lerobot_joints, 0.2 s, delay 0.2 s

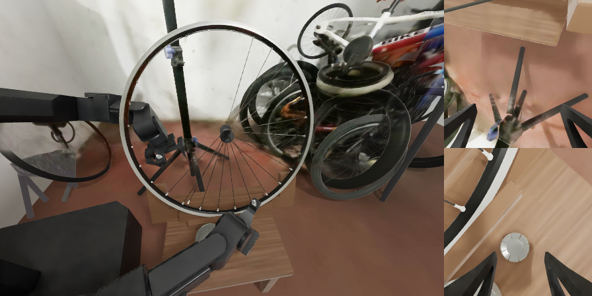R joints -46 -1 18 -44 -13 19 65, 621 -65 40, 34 22 -91, 53 -85 -1, 56. L joints 48 -45 -52 97 46 -50 -81, 439 232 147, 29 -3 -96, -96 -1 -29, 99. Camera 486 -240 588, 24 72 -65, 95 -30 2
{"right_j1.pos": -46.1, "right_j2.pos": -0.7, "right_j3.pos": 18.2, "right_j4.pos": -44.1, "right_j5.pos": -12.7, "right_j6.pos": 18.6, "right_j7.pos": 65.2, "right_grip.pos": 56, "left_j1.pos": 47.8, "left_j2.pos": -44.7, "left_j3.pos": -51.9, "left_j4.pos": 96.7, "left_j5.pos": 45.6, "left_j6.pos": -49.8, "left_j7.pos": -81.0, "left_grip.pos": 99}

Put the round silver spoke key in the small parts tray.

{"right_j1.pos": -46.5, "right_j2.pos": -1.3, "right_j3.pos": 18.6, "right_j4.pos": -43.8, "right_j5.pos": -12.3, "right_j6.pos": 19.0, "right_j7.pos": 65.1, "right_grip.pos": 57, "left_j1.pos": 47.6, "left_j2.pos": -45.2, "left_j3.pos": -51.7, "left_j4.pos": 96.7, "left_j5.pos": 45.3, "left_j6.pos": -50.1, "left_j7.pos": -80.4, "left_grip.pos": 99}
